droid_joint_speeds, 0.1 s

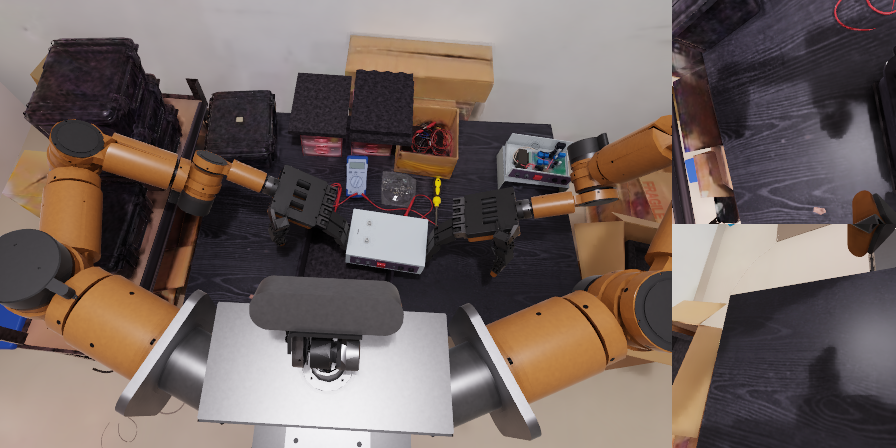R joints 16 37 95 94 -125 -57 29, 245 -358 191, -45 -29 -85, -57 -64 52, 145, tips -94 -47 167, -174 -199 127, -148 -222 126, -37 -90 44, -19 -109 36. L joints 0 52 25 -104 -34 -10 -40, 301 107 180, -10 31 -94, 45 -83 -32, 144, tips -95 48 166, -173 200 127, -145 220 128, -37 91 41, -19 109 34. Camera -141 -19 1194, 42 3 -91, 5 -100 -1

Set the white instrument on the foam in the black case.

[-0.04, 0.06, 0.09, 0.14, 0.23, 0.18, -0.18, 0.00, 0.000, 0.000, 0.000, 0.000, 0.000, 0.000, 0.000, 0.000, 0.000, 0.000, 0.000, 0.000, 0.000, 0.000, 0.000, -0.05, -0.18, 0.10, -0.13, 0.03, -0.06, -0.02, 0.01, 0.000, 0.000, 0.000, 0.000, 0.000, 0.000, 0.000, 0.000, 0.000, 0.000, 0.000, 0.000, 0.000, 0.000, 0.000]
